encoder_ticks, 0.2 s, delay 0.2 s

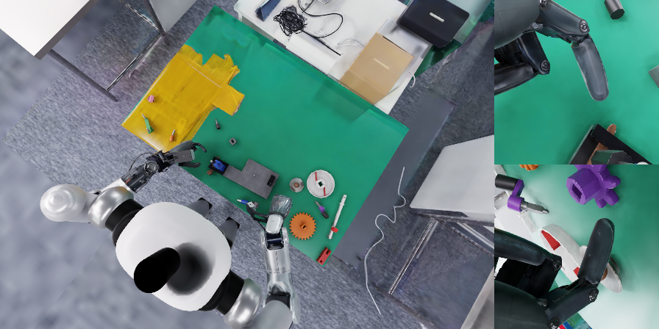R joints -13 -26 45 -96 71 36 21, 342 -207 33, 15 -30 -94, 95 31 5, 41, tips 82 127 66, 56 136 145, 33 96 74, 11 104 76, -12 113 68. L joints 13 9 -7 -99 -19 -12 5, 309 191 101, 22 -81 -54, -98 -19 -11, 52, tips 53 -120 101, 2 -146 152, -10 -96 73, -31 -98 75, -50 -97 68. Camera 291 -68 1117, 11 7 -99, 59 -80 1
1894,1752,2557,951,2853,2452,2283,41,82,127,66,56,136,145,33,96,74,11,104,76,-12,113,68,2200,2154,1972,919,1828,1912,2102,52,53,-120,101,2,-146,152,-10,-96,73,-31,-98,75,-50,-97,68

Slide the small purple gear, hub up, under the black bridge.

1894,1752,2557,951,2853,2452,2283,46,81,127,65,56,136,145,33,96,74,11,104,76,-12,113,68,2200,2164,1984,920,1825,1908,2104,58,53,-120,101,2,-146,152,-10,-96,73,-31,-98,75,-50,-97,68
